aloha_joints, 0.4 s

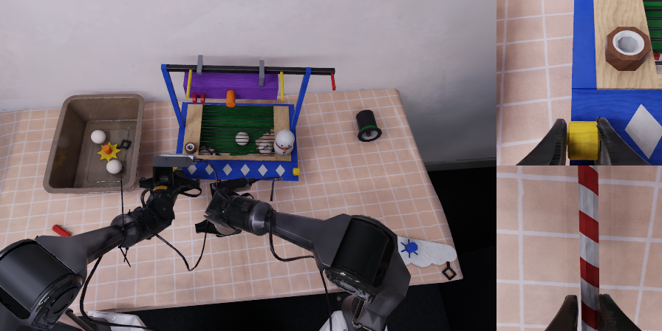R joints 57 107 -70 -6 54 52, 215 -10 59, 7 1 -100, 13 -99 0, 9. L joints -38 101 -42 -68 -26 42, 374 120 81, 77 -7 -64, -9 -100 0, 16. Camera 4 -29 856, 43 -5 -90, -8 -100 2
[-0.660, 1.754, -0.739, -1.194, -0.451, 0.739, 0.16, 0.994, 1.872, -1.219, -0.107, 0.943, 0.911, 0.09]

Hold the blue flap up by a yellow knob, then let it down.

[-0.660, 1.754, -0.739, -1.194, -0.451, 0.739, 0.12, 1.170, 1.824, -1.134, -0.113, 0.921, 1.107, 0.00]
